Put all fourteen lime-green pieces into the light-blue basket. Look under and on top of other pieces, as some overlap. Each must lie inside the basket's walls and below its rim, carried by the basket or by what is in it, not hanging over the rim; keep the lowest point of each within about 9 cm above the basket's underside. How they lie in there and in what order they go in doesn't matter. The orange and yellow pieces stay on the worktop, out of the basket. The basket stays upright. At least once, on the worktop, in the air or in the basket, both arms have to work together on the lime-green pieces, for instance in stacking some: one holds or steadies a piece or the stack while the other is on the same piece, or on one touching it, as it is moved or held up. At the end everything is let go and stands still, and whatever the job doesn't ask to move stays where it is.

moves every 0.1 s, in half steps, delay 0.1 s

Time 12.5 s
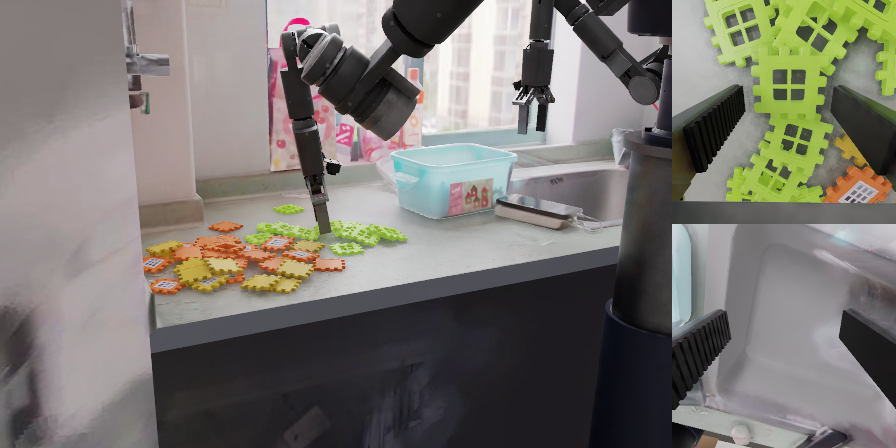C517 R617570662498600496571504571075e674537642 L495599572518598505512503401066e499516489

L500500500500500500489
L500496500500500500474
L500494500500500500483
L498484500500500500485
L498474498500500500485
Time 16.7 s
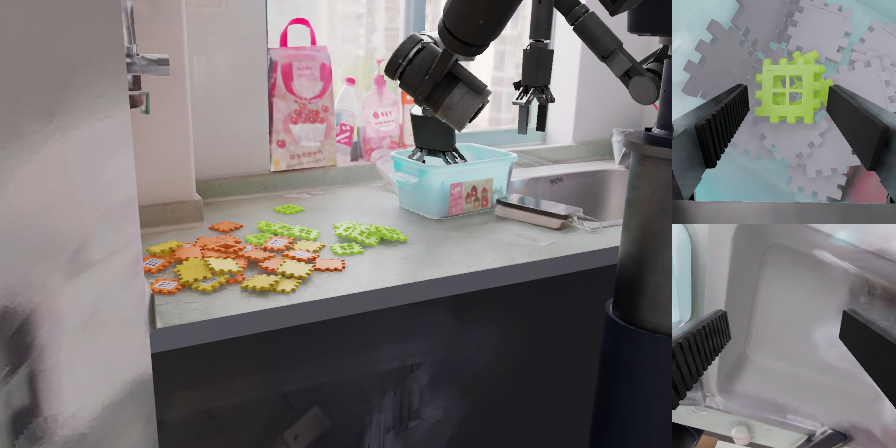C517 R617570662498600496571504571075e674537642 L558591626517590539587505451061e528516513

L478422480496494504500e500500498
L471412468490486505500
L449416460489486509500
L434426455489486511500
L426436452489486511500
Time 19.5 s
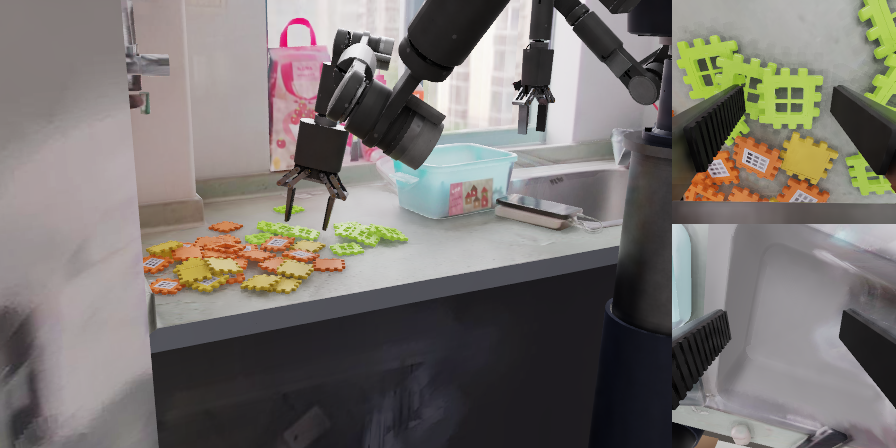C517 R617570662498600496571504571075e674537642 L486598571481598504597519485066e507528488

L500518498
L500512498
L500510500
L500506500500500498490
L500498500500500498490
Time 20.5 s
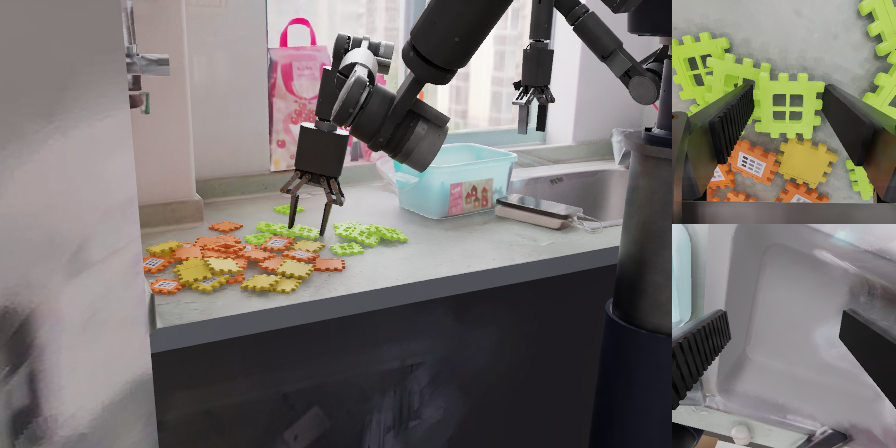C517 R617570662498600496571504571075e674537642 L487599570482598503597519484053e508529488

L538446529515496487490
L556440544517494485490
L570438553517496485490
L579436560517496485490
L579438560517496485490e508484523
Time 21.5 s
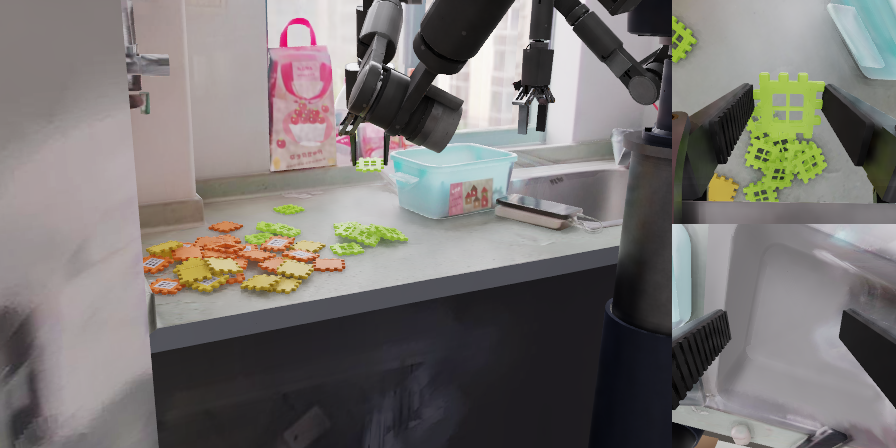C517 R617570662498600496571504571075e674537642 L520570594505595530600497495053e514525497

L581438558517496485490e494472521
L571438555515496487490
L577438556517496487490
L583438558517496485490e508478521
L583440556517496485490e497472518
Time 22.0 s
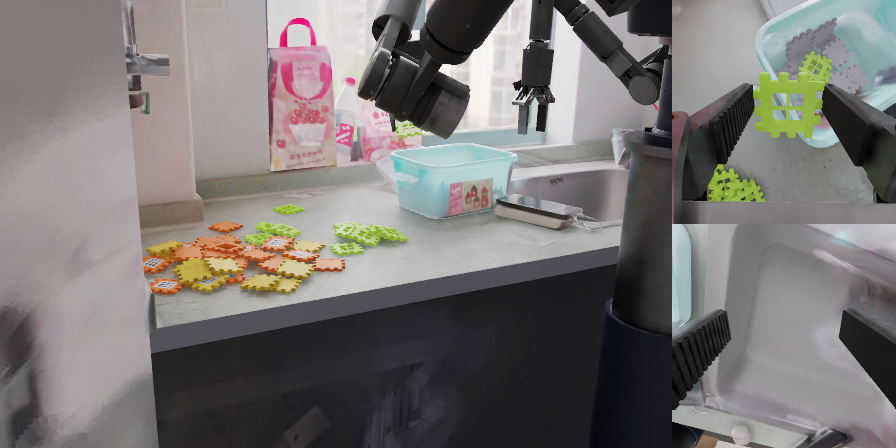C517 R617570662498600496571504571075e674537642 L541554610517588545598482499053e517521503

L562444547517496489490
L557452542515496487490
L536472523509498491490e500492504
L515492507e488490499
L496502498
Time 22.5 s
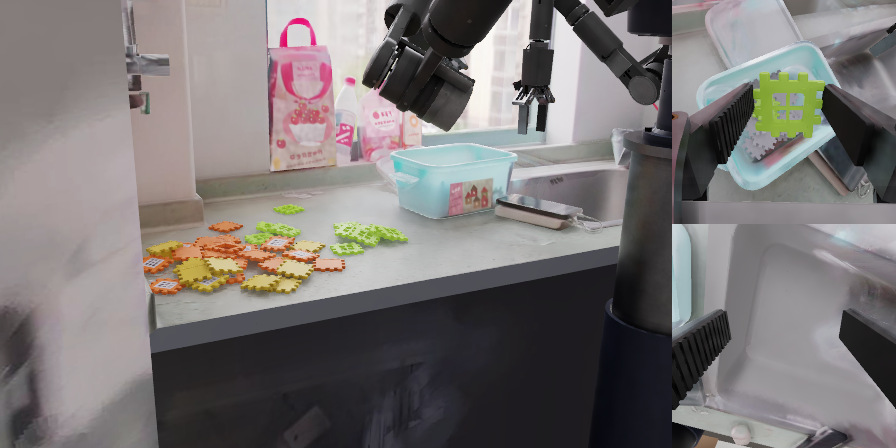C517 R617570662498600496571504571075e674537642 L556542620524580556596472499053e519518506

hold
hold
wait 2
L509520511e506502504
L533572536498500496490e523514506
L561632555e545528510
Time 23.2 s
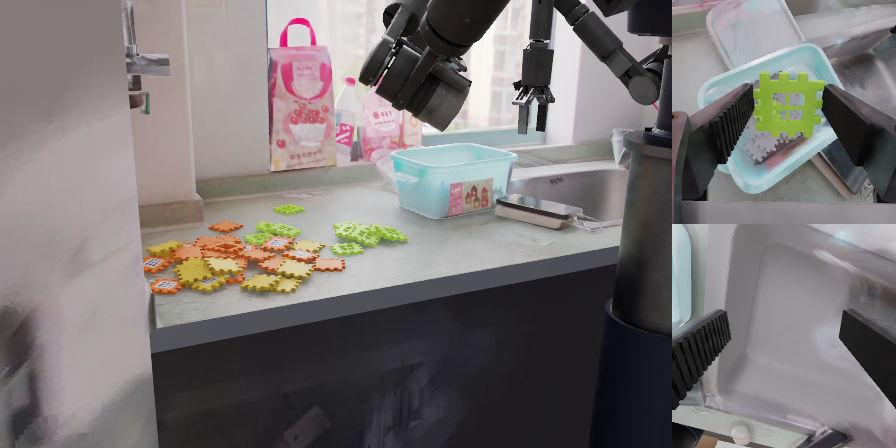C517 R617570662498600496571504571075e674537642 L556546622524580556596472499053e519518506

L579674558e561536511
L584682546e565536511
L572658526498502502490e557530508
L549604512e539520505
L522544500e516508501
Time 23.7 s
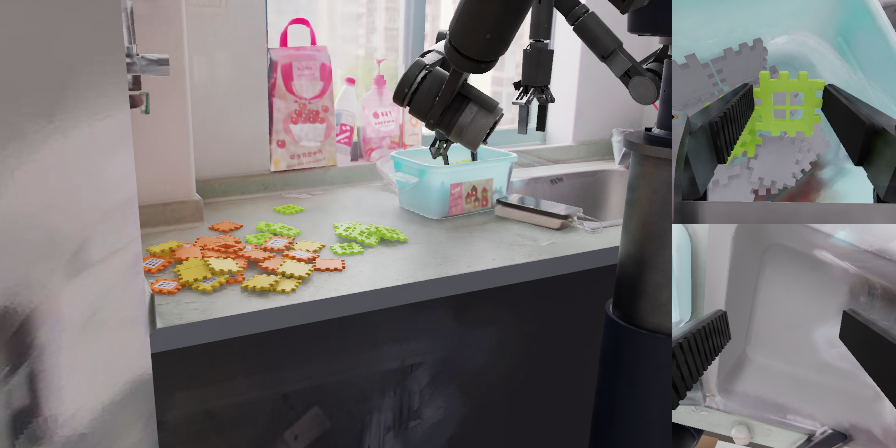C517 R617570662498600496571504571075e674537642 L572585634524580555596472499053e531525508

L506508500
hold
hold
hold
L500498498500500502514
L500498498500500502510
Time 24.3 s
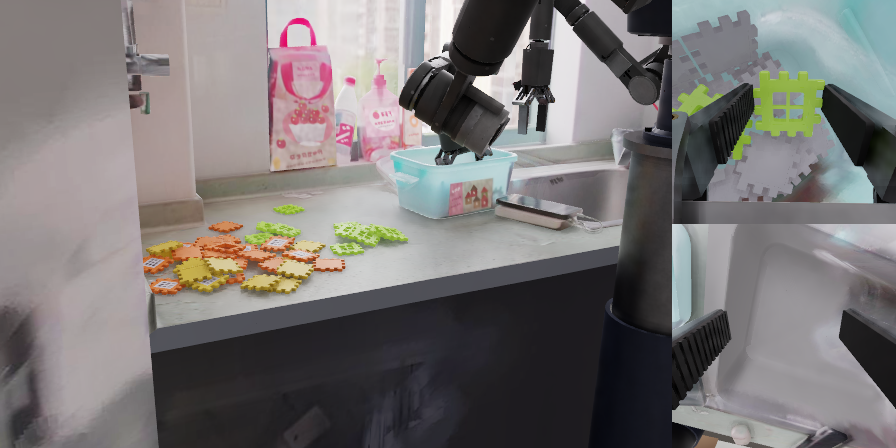C517 R617570662498600496571504571075e674537642 L574588634524580555596472499054e533527508

L493476483500500500508e505522484
L485454467e496528476
L470436456496484500500
L454428447488470503500
L440428451486466505500
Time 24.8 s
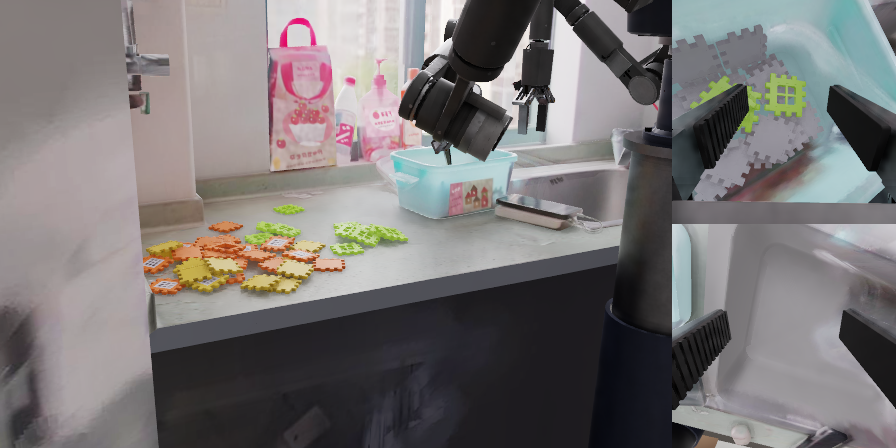C517 R617570662498600496571504571075e674537642 L571578627519582554596473508061e532529506

L428430456488466505500
L422434458488466505500
L418436458486466505500
L427442464486466505506
L435446469486466505506
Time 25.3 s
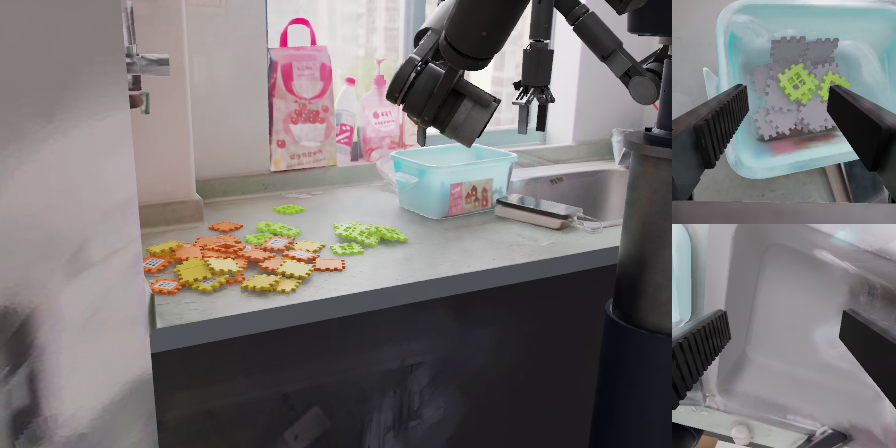C517 R617570662498600496571504571075e674537642 L550563613499590544589480542062e528524508

L467468485494480504505
L490486501e490486505
Le490492501
L496498498
hold
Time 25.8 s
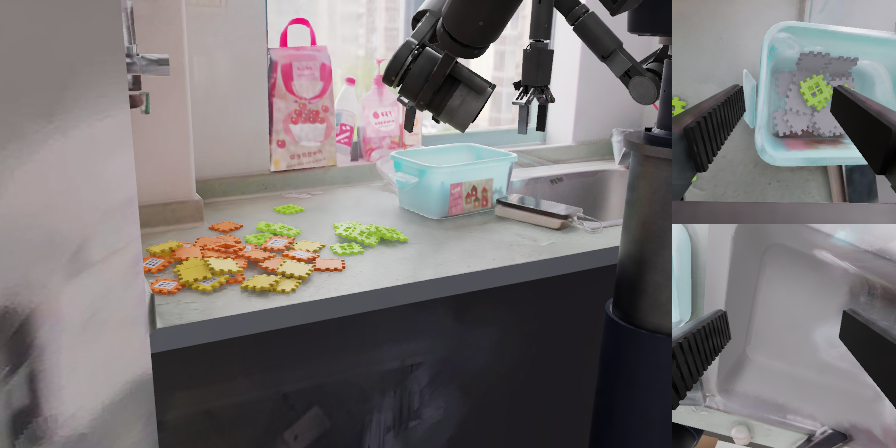C517 R617570662498600496571504571075e674537642 L545557611493591540583484553066e526519510

hold
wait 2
L412554475490480501500e474512478
L224668389470432504500e424540424
L271640400474444504500e437532437
L236656330469436509500e429534415
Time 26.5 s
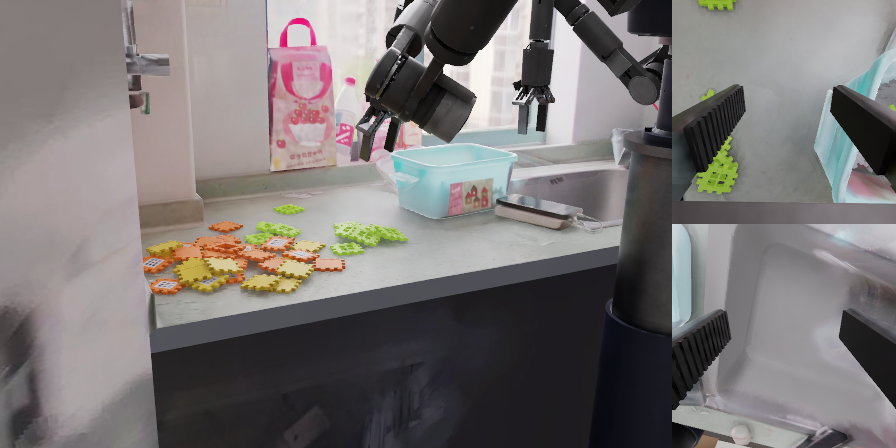C517 R617570662498600496571504571075e674537642 L515574600482595526567492574066e519522504

L320600382480454506500e453522442
L341588368480460506500e457518443
L423540436492480503500e480508472
L465518467494492502500
hold
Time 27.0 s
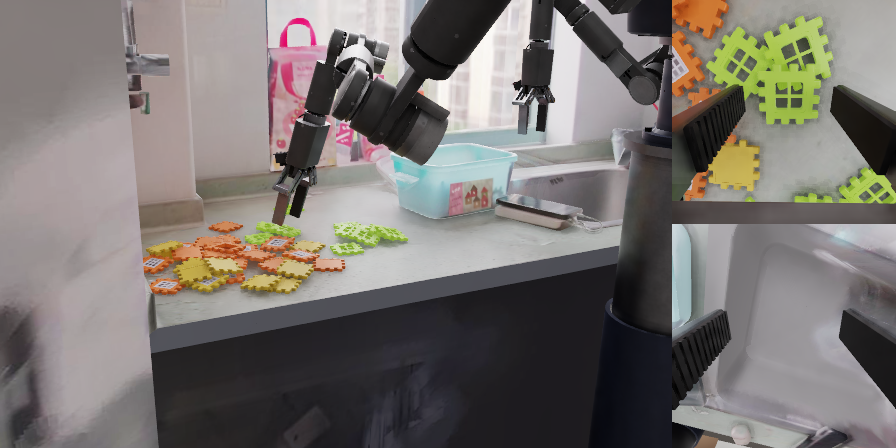C517 R617570662498600496571504571075e674537642 L477596572472596504538507592066e508527490

hold
hold
hold
L496510498500500498500
L492520497500500494500
L494524494499500492500
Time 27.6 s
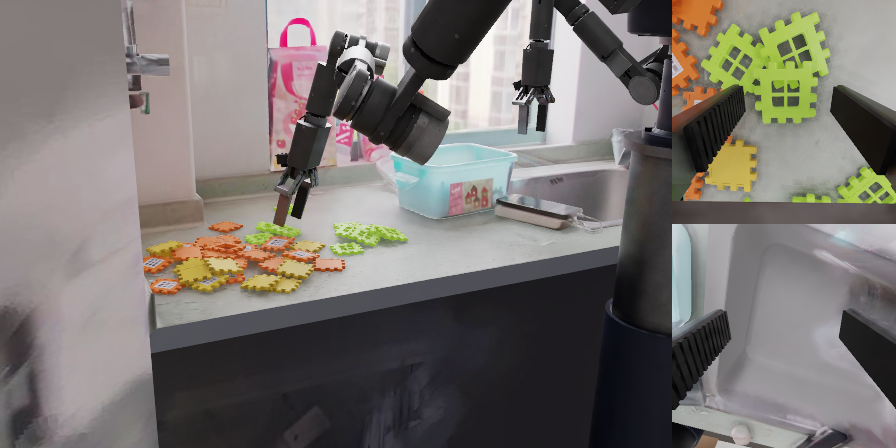C517 R617570662498600496571504571075e674537642 L477597573473596504539507592066e509527490

L496526494500500494500
L498520496
L498514498
L500506498500500500490e492492499
L500500498500498500490e490492499
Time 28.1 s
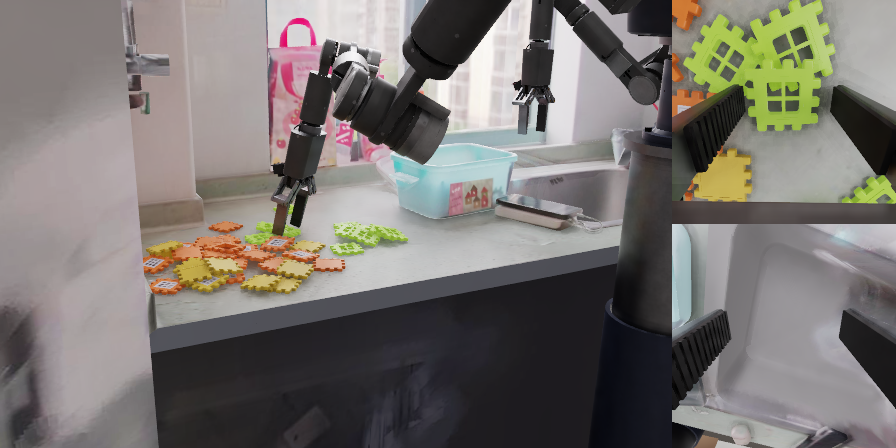C517 R617570662498600496571504571075e674537642 L477601573477597504540505592065e508527490

L496496498498500500474
L498494500500500500481
L502484500500500500485
L504474498500500500485
L519458513506508498485
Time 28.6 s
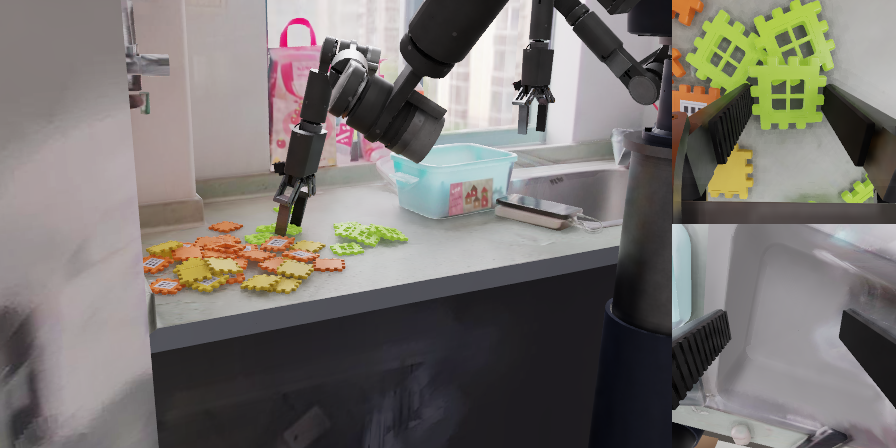C517 R617570662498600496571504571075e674537642 L477599573477597504540506592054e507526490

L536444525514516495490
L555440536516520495490
L570442543515520493490
L578444548515520493490
L578442550513520493490
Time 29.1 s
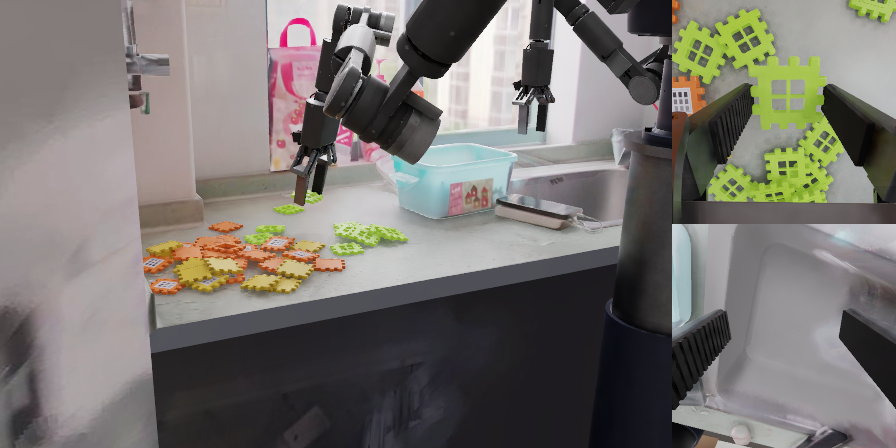C517 R617570662498600496571504571075e674537642 L489585581483597518552493585054e506526489

L580442550513520493490
L580442550515520493490
L580440550516520495490
L580440550516518495490
L582440550515520493490e504480522
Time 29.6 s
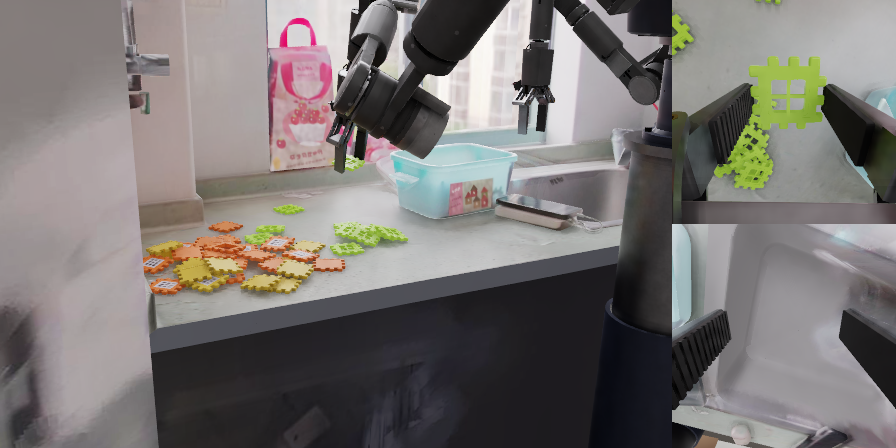C517 R617570662498600496571504571075e674537642 L509571593494595532565480573054e509525493

L580440550515520493490e500476522
L576438548516520495490
L578440548516520495490
L580440550515520493490
L580438550513520493490e506468528
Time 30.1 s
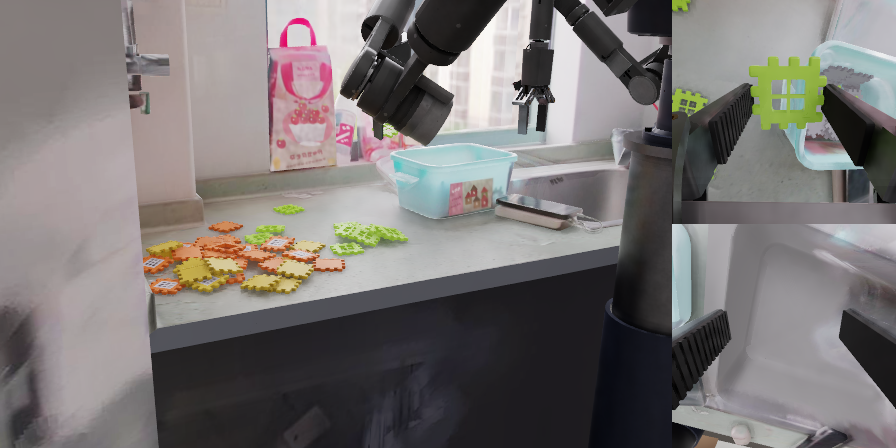C517 R617570662498600496571504571075e674537642 L530556606507589545576466556054e511521499

L580438550513520493490e502464528
L576438548516520495490
L570446543516518495490
L565452537516518495490
L536474521508512495490e492482507
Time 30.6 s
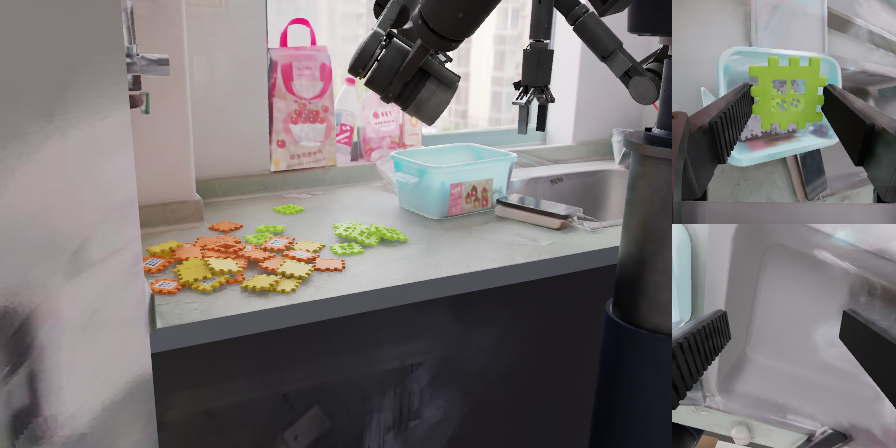C517 R617570662498600496571504571075e674537642 L550541618521581554582455536054e514515505

L510492505e486484501
hold
hold
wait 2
L500516506500502504490e506506500
L501556518501508512490e520520502
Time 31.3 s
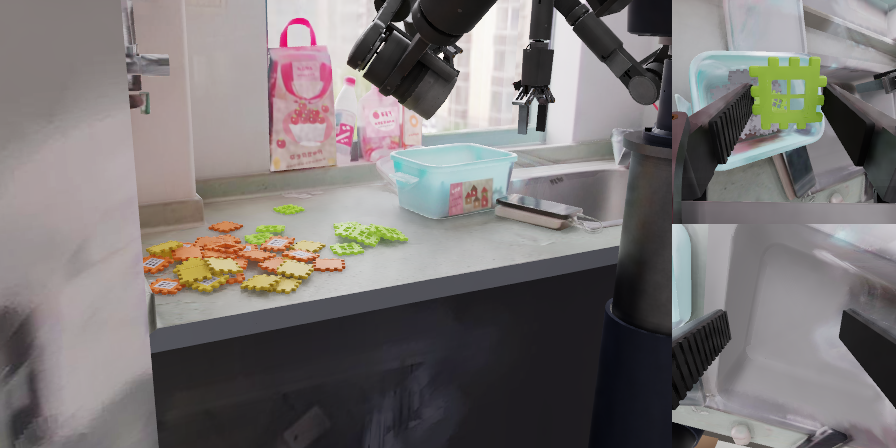C517 R617570662498600496571504571075e674537642 L554538620524580555583453531054e515513507

L508604529502516524490e537536505
L519646533501524532490e555550506
L528668528499530538490e565554505
L535668517499534540490e568552503
L541650507499536538490e564546501
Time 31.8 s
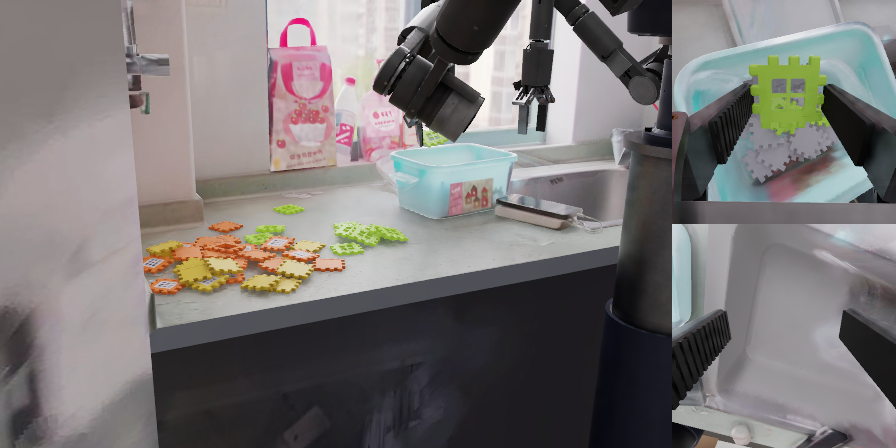C517 R617570662498600496571504571075e674537642 L555570628511584554597479512054e524522507

L538618501498532530490e554536500
L528572498497520518490e536520501
L516528499498506506490e516508501
L506506500
hold
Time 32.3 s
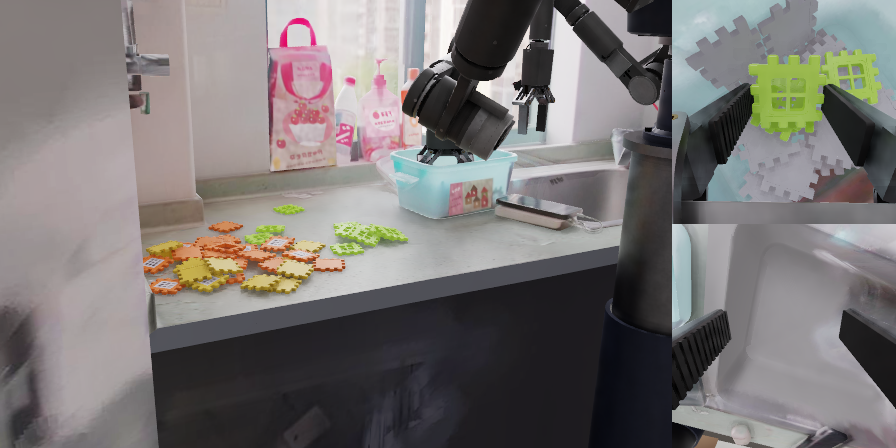C517 R617570662498600496571504571075e674537642 L560591629505586551600498493054e534529507

hold
hold
L500498498500500500514
L500496498500500500510
L499474484500500500508e509516489
L498450470e503520484
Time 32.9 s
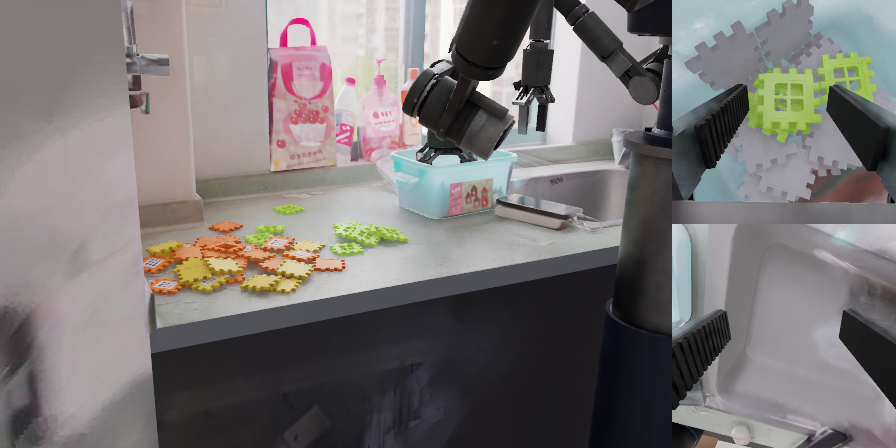C517 R617570662498600496571504571075e674537642 L561589628505586551600499493061e534528507

L485432459494498500500
L464422453486498505500
L441420459486498505500
L425426464486496505500
L415434465484496505500
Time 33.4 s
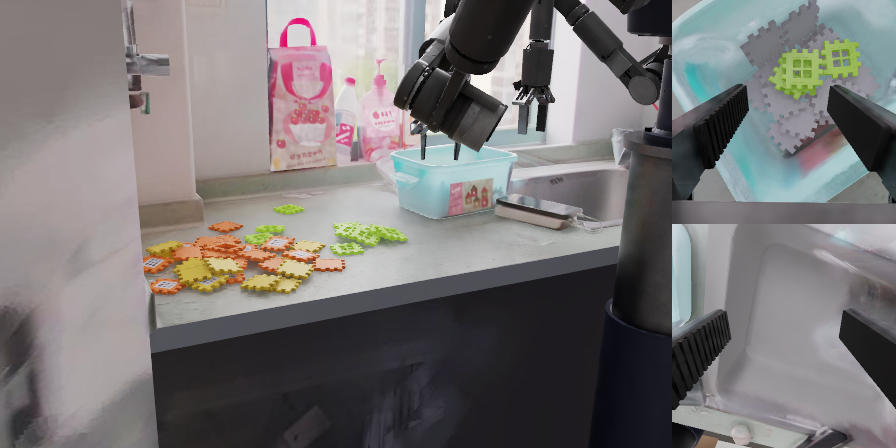C517 R617570662498600496571504571075e674537642 L553572616502591542600500494062e530525508

L413434467484496505500
L420440472486496505506
L430448475487496507506
L461470487490498505505e473454508
L488486499e480474502
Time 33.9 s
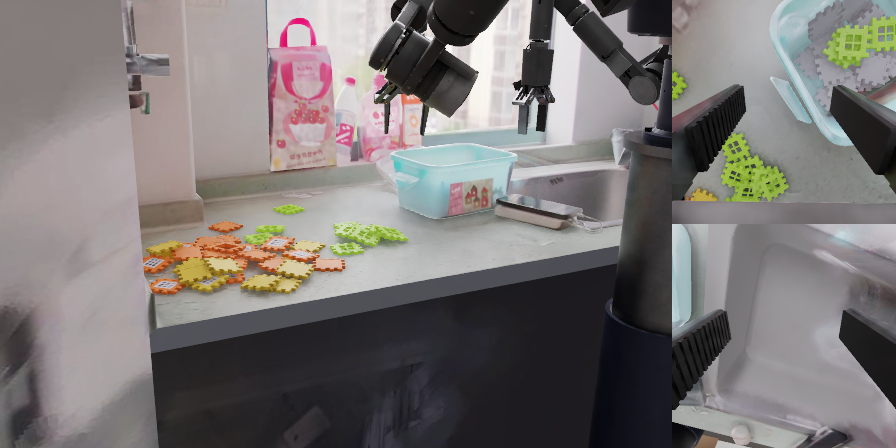C517 R617570662498600496571504571075e674537642 L535559608497596529600504497066e522512512

L492496501
hold
hold
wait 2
L471518494498500500500e489506491
L400564476490498503500e466512473
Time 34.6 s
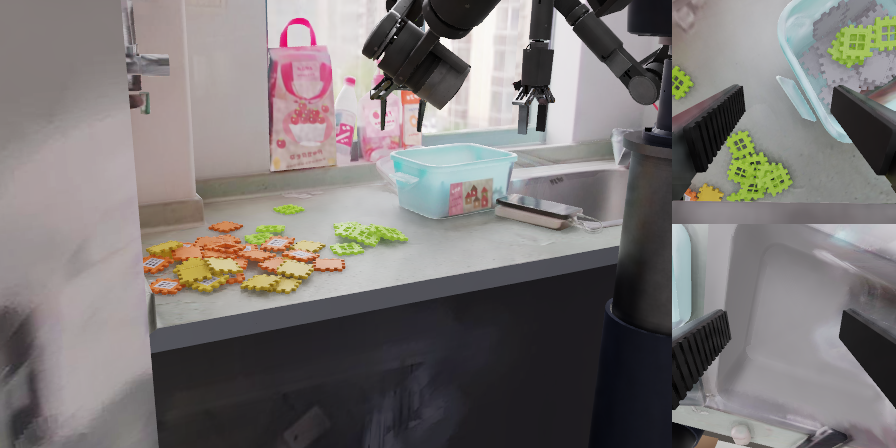C517 R617570662498600496571504571075e674537642 L533558608497596528600504497066e518509511

L315618442482494505500e440516449
L256648403477492508500e424518432
L243648370476492506500e424514424
L279622365480490504500e434510431
L353576397486490503500e458504453
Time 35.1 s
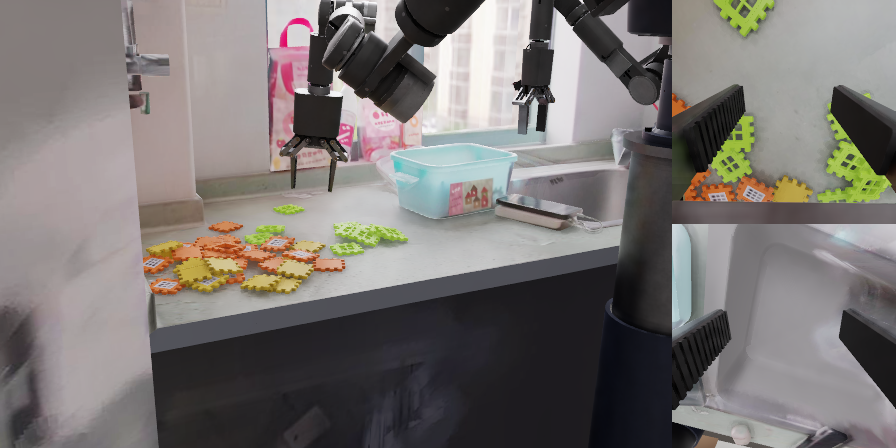C517 R617570662498600496571504571075e674537642 L483588588491599513600509498066e505512499

L438530453494496502500e482502481
L487506489
hold
hold
hold
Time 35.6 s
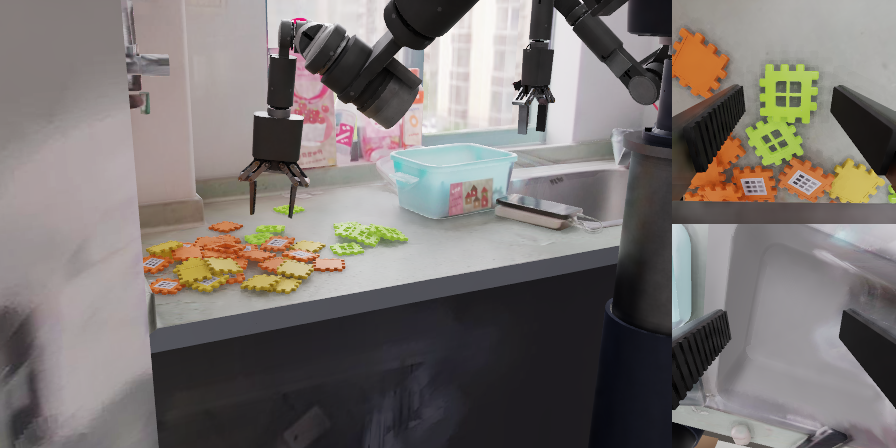C517 R617570662498600496571504571075e674537642 L469595578490599509600510500066e500513493

hold
L500508500502500496500
L496516498505500492500
L496522496507498489500
L498522496507498489500
L500522496507498489500
L498520496509498489500
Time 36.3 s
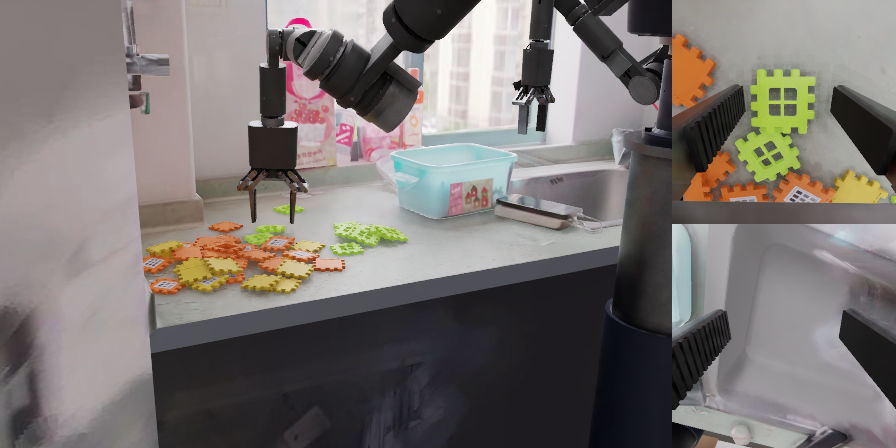C517 R617570662498600496571504571075e674537642 L470599579498599514600502500066e499515491

L498518496506500494500
L498516494
L500506498500500500489
L502498500500500500490
L500494500500500500474
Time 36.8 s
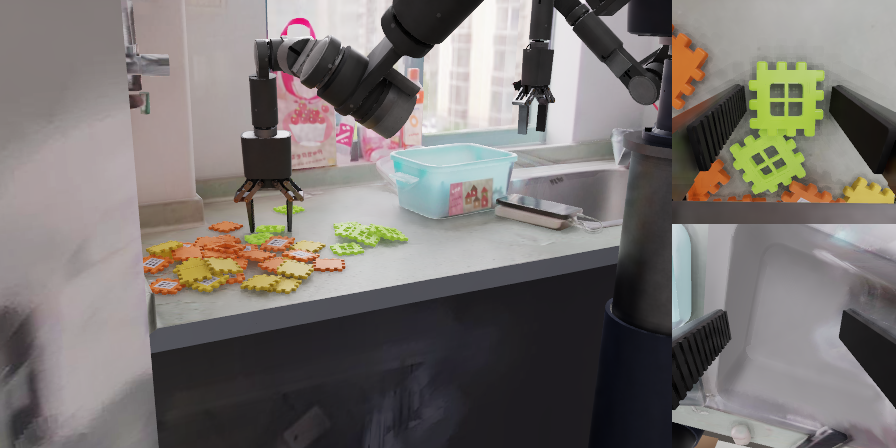C517 R617570662498600496571504571075e674537642 L469602578501598517600499501060e498517488

L500496500500500500482
L500484502500500500485
L500470502500500500485
L521456512506500498485
L538442525512500495490
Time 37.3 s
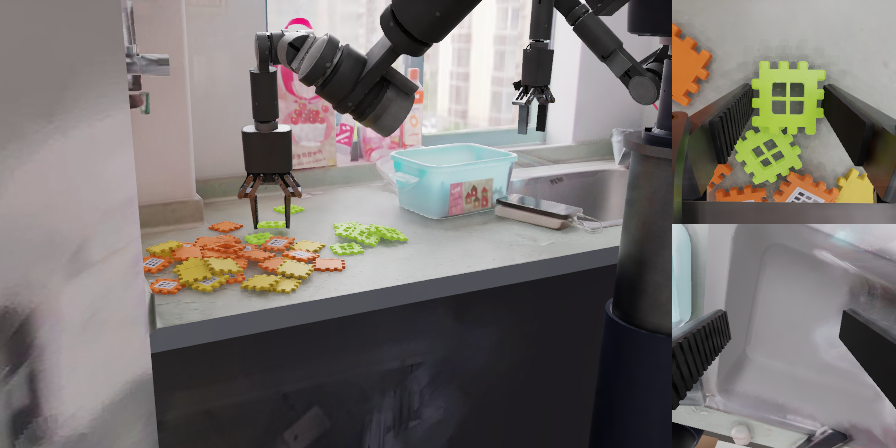C517 R617570662498600496571504571075e674537642 L471598579502598518600498500053e498516488

L563440537513502493490
L578440542513502493490
L586440547515502493490
L586440547515502493490
L588440547513502493490
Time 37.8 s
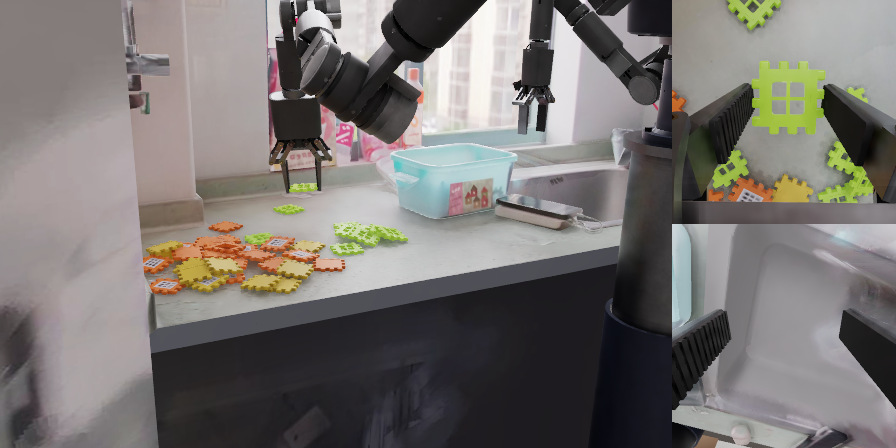C517 R617570662498600496571504571075e674537642 L487582589507595530600492500053e499519487

L588438549513502493490
L590438549515502493490
L590438547515502493490
L590438547513504493490
L588438549513504493490e514490523
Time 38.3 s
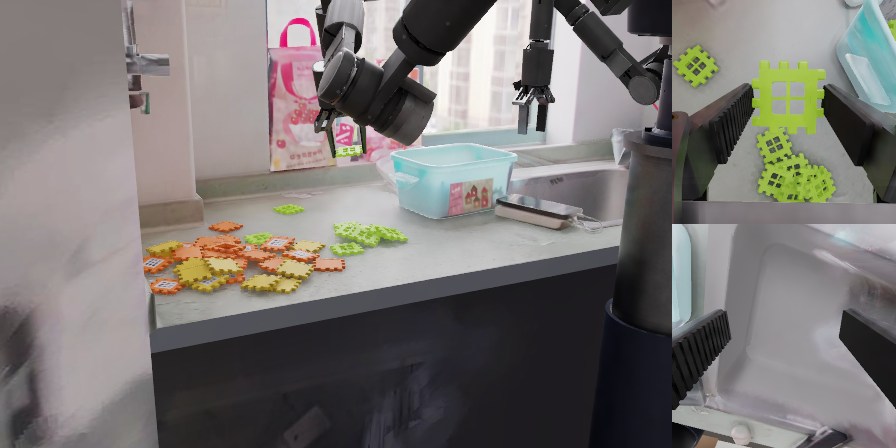C517 R617570662498600496571504571075e674537642 L510566601514590542599485498053e504521491

L588436549515502493490e512488523
L586436545515502493490
L588438547513502493490
L590438549513502493490
L592436549515504493490e510476527
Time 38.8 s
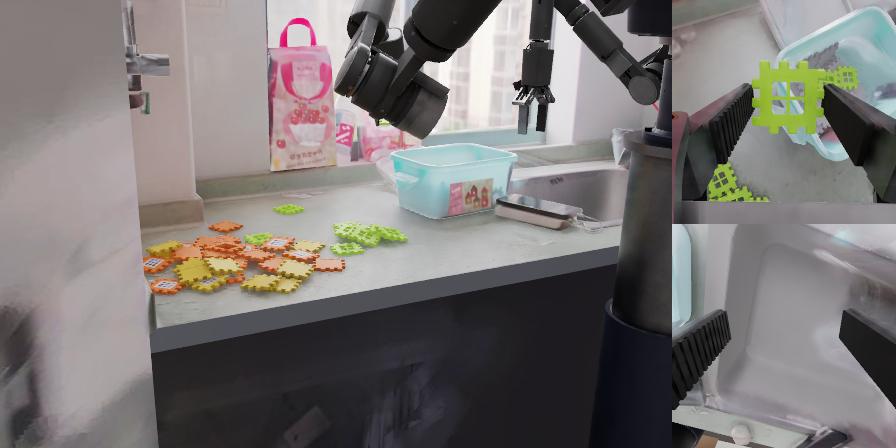C517 R617570662498600496571504571075e674537642 L532551613521583552598479495053e509519498

L590436547515502493490e504470524
L573444538514502495490
L567450537514502495490
L542470521508502495490
L516490505e494492500
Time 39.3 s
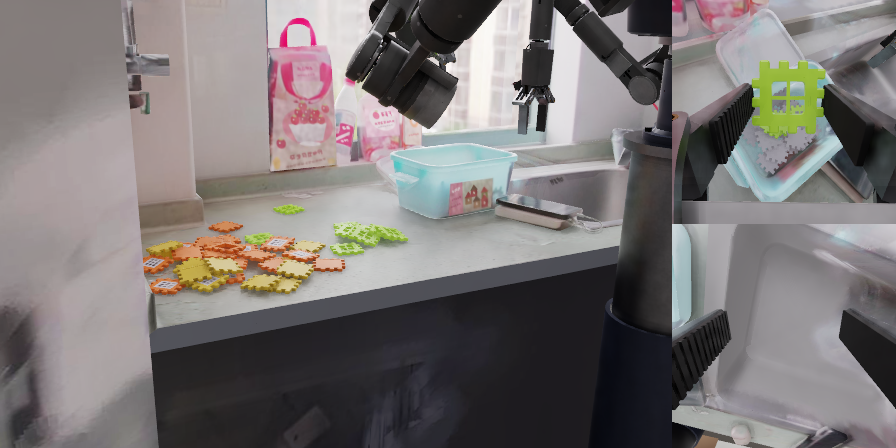C517 R617570662498600496571504571075e674537642 L552537624526574562596474490053e513516504

Le490492497
L496502500
hold
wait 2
L509530513e512516499
L531610542500496498490e548550500
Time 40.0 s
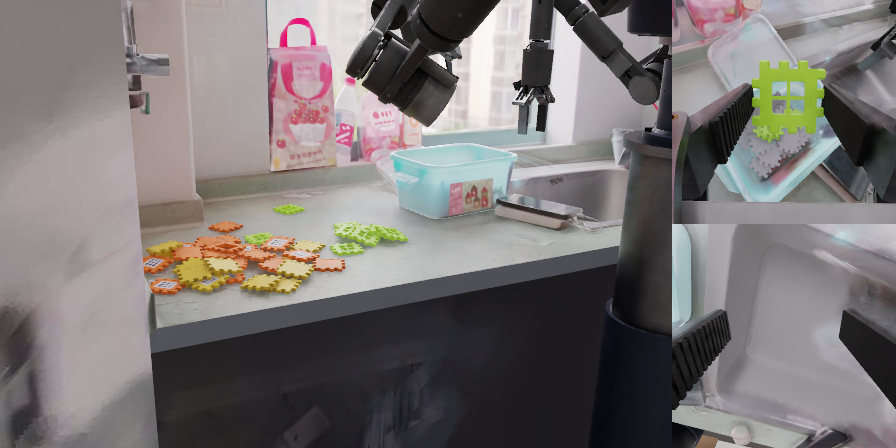C517 R617570662498600496571504571075e674537642 L553536625527573562596474489053e515517504

L569698557498496496490e588586497
L606746544e614600493
L618726521498504500490e613586487
L594654501e581556490
L550566494e538524495
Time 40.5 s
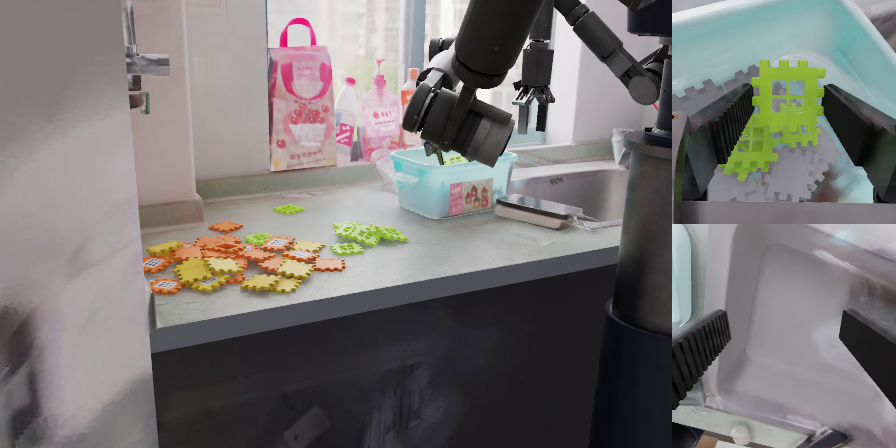C517 R617570662498600496571504571075e674537642 L571584636526574563596474490053e534533503

L516514497
hold
hold
hold
hold
L500500498500500500514
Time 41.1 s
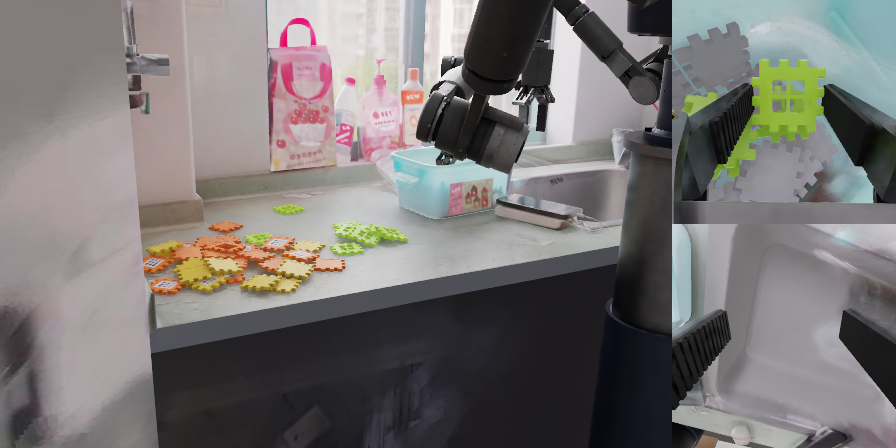C517 R617570662498600496571504571075e674537642 L575589635526574562596474490053e538536502

L498498498500500500510
L490478481500500500508
L483458461
L465444443490494505500
L452438428479486510500
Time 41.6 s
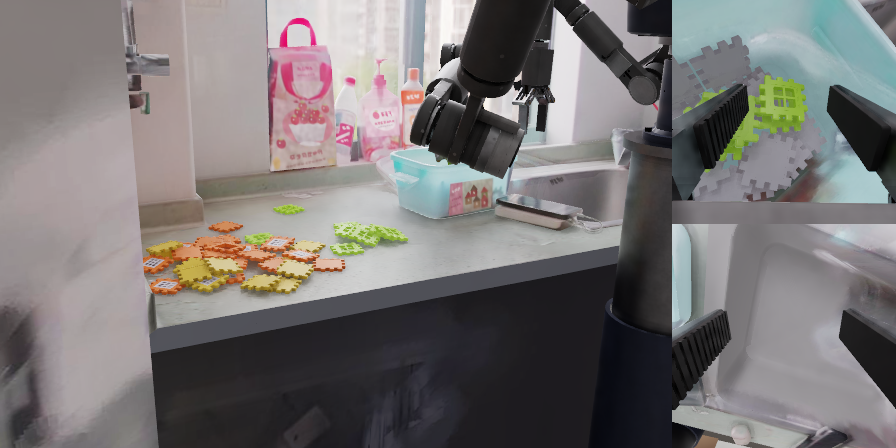C517 R617570662498600496571504571075e674537642 L574582630526575561596474491061e535536501

L448432428477484514500
L448432428479484514500
L446434428479484512500
L446434426477484512500
L446434426477484512500
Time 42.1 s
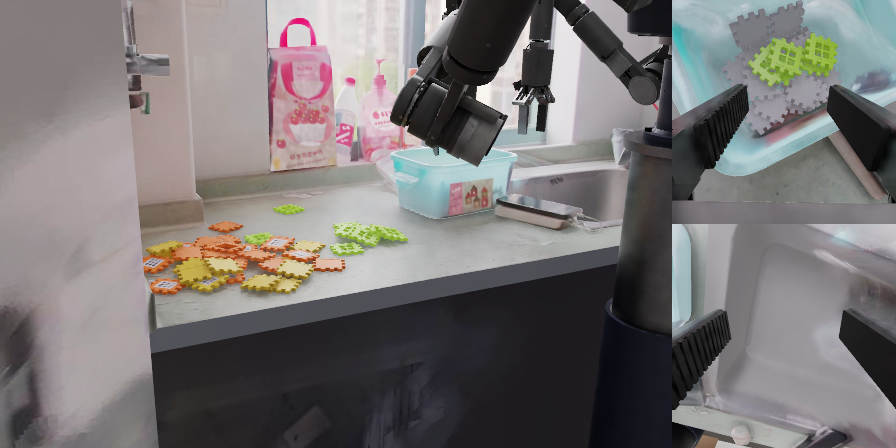C517 R617570662498600496571504571075e674537642 L559567609508589545598485511061e529530504

L446432428479486512500
L451440438479484512506
L458446445477484512506e480436532
L480468472487492507505e483456519
L490484497
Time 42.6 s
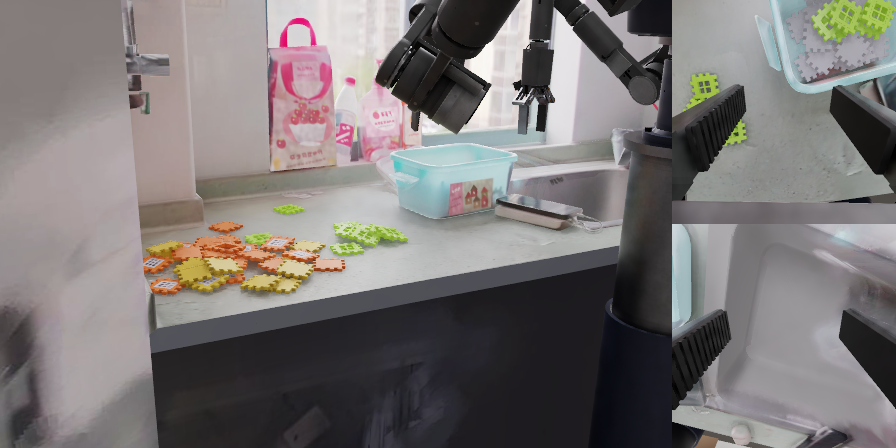C517 R617570662498600496571504571075e674537642 L547553591494597525596499527065e525519510

hold
hold
L470558478488488505500e507526487
L413680411459466517500e529576466
L391760334434456527500e550610444
L444668378455474516500e535572461
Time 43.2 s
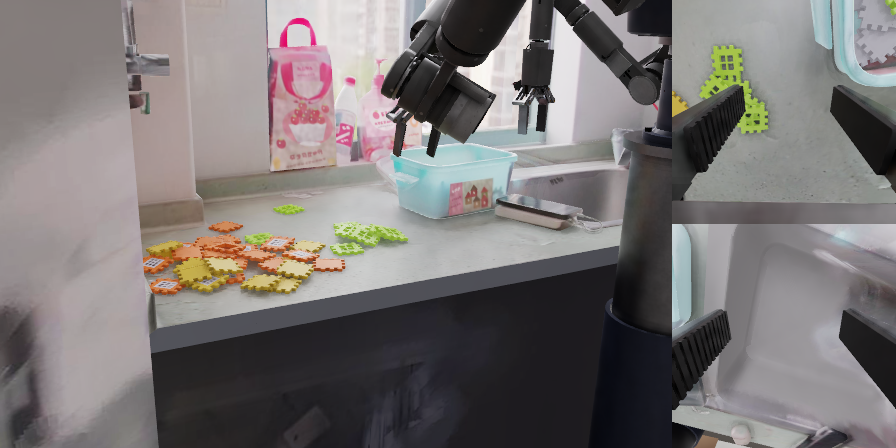C517 R617570662498600496571504571075e674537642 L534574580482598505590515541066e527523508

L479598413473486508500e524544474
L484548455487492507500e513522487
L498522478492498501500
hold
hold
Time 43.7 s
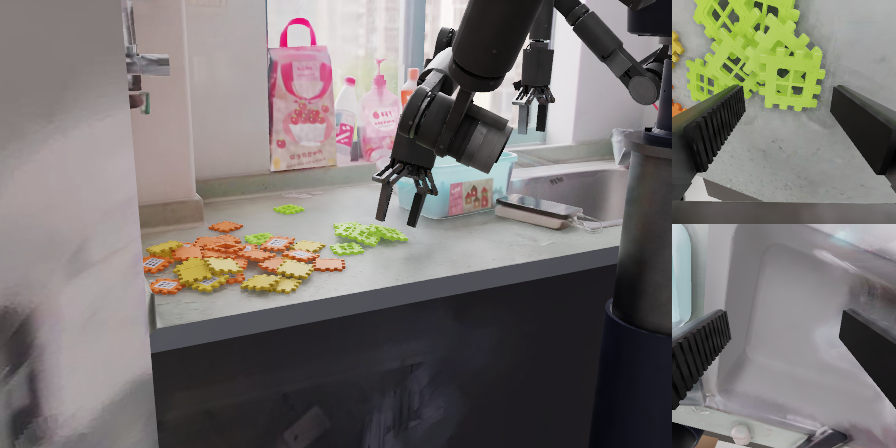C517 R617570662498600496571504571075e674537642 L528595563475595483584530545066e531535501

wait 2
L496508504510508503500
L493518509519518507500
L494528498519522507500
L496530494519522507500
L497524492510512503500e515542457
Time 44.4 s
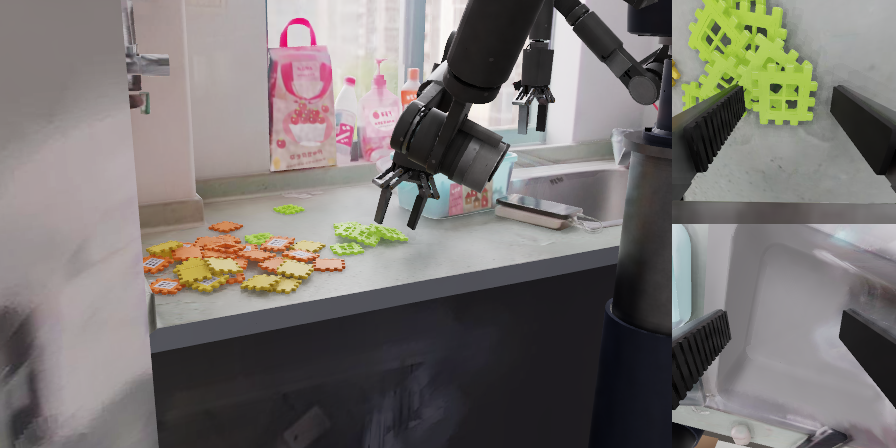C517 R617570662498600496571504571075e674537642 L527597565471596499588527538066e529539494

L497518492e534532479
L508510497500498498490
L504500500500500500490
L502496500500500500473
L502496500500500500481e520510500
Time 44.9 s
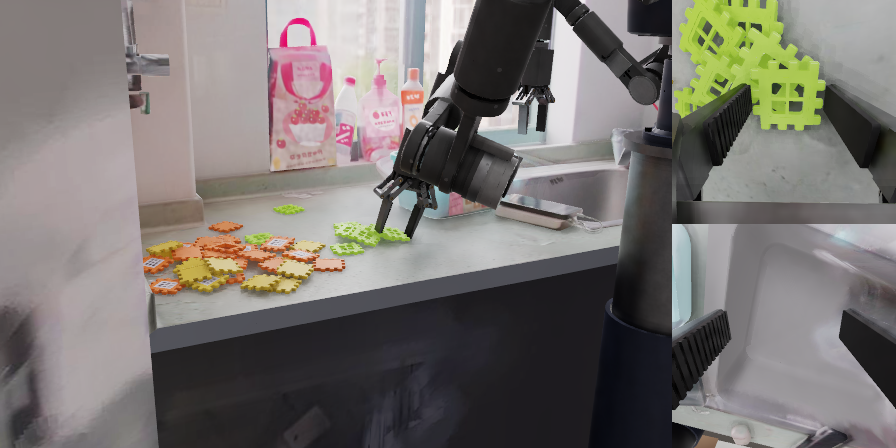C517 R617570662498600496571504571075e674537642 L527599565470595503589527535055e532545489

L502484500500500500485e524508504
L508474499500500498485
L511446507509504491485
L511424513519506482490
L525420538523506480490
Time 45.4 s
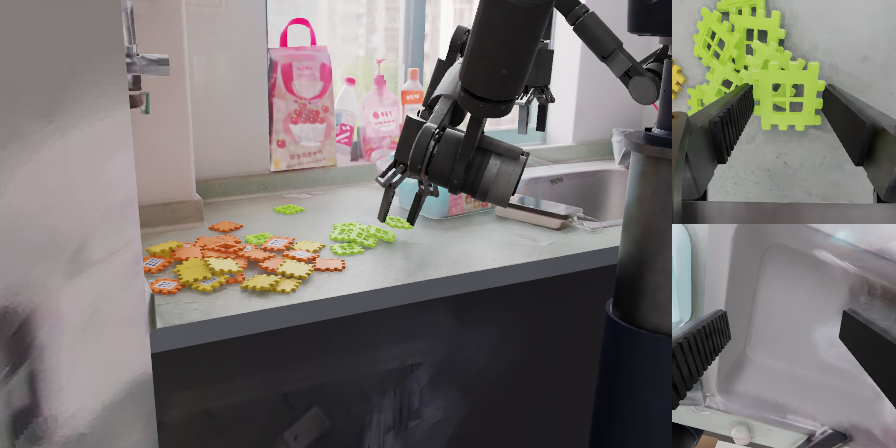C517 R617570662498600496571504571075e674537642 L529591565474596507591522535054e534545490

L539422561523506480490
L550428574523508480490
L556432580524508480490
L559434582523506480490e488470529
L557436582523506480490e478464530
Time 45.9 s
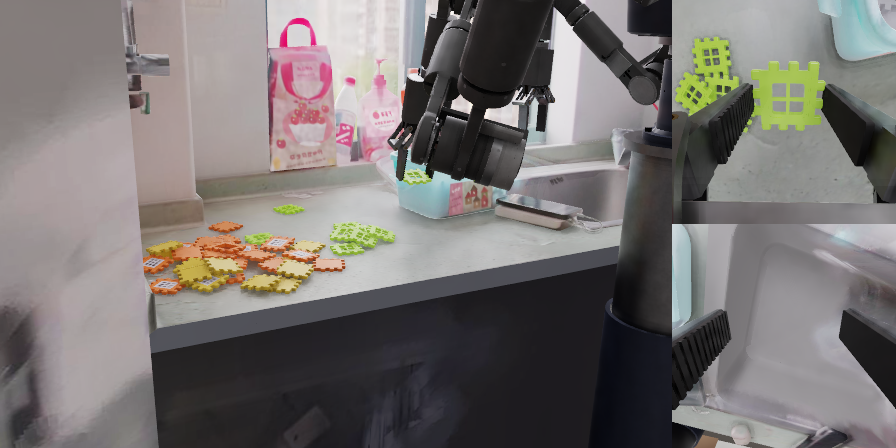C517 R617570662498600496571504571075e674537642 L540574581493596528595498531054e535541495

L548434580523508482490
L552436578523508480490
L556434580523508480490e480466524
L556436580521508480490e468460523
L544440571521508484490
